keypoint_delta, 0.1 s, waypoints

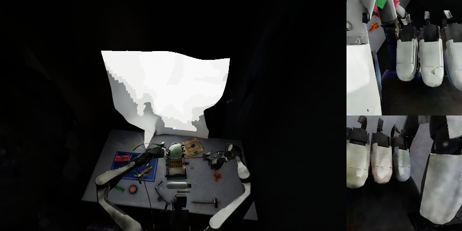R 271 1136 527, -54 43 73, 0 -86 50, 18, tips 44 94 68, 46 49 74, 26 76 6, 41 75 -7, 54 72 -21. L 22 1025 526, 16 98 7, 98 -17 6, 11, tips 46 -89 65, 44 -51 67, 25 -71 7, 30 -78 -18, 50 -69 -22. Camera 1209, 0 77 64, 100 -1 0

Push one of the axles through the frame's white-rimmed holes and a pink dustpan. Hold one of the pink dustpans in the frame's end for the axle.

R501501500498482509498513491t500500500 L500506500492501500513498501i500500500
